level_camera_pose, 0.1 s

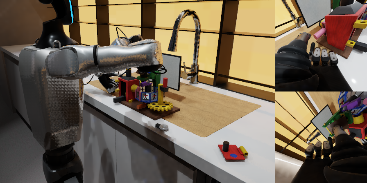R 12 166 861, 53 73 44, 5 49 -87, 25, tips -6 -75 142, -5 -116 143, 3 -82 91, 19 -84 92, 32 -91 85. L -66 311 1053, 99 -12 10, 12 99 6, 23, tips -3 84 137, -2 122 139, 6 89 85, 19 95 85, 32 100 78. Camera 378, 0 33 94, 100 0 0
R503542465553573544505549413025t500500500i500500500m500500500r500500500l500500500 L483578513599488510512599506023t500500500i500500500m500500500r500500500l500500500

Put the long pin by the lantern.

R506542462549575544493554416028t500499500i500501500 L482576514599488501512598515028t500501500i500499500
